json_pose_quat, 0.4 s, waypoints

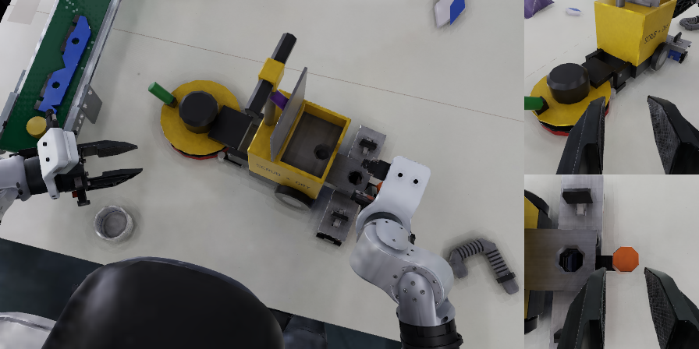R 288 -163 78, 63 -7 -77, -16 -99 -4, 26. L 241 185 128, 48 -84 -26, -87 -50 1, 30. Camera 83 -36 761, 27 7 -96, 24 -97 0
{"right": {"position": [0.288, -0.163, 0.078], "rotation": [0.009, 0.938, -0.083, 0.336], "gripper": 0.026}, "left": {"position": [0.241, 0.185, 0.128], "rotation": [0.306, 0.689, -0.397, 0.524], "gripper": 0.030}}

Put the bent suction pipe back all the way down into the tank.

{"right": {"position": [0.261, -0.255, 0.075], "rotation": [-0.035, 0.979, 0.100, 0.172], "gripper": 0.027}, "left": {"rotation": [0.306, 0.689, -0.397, 0.523]}}
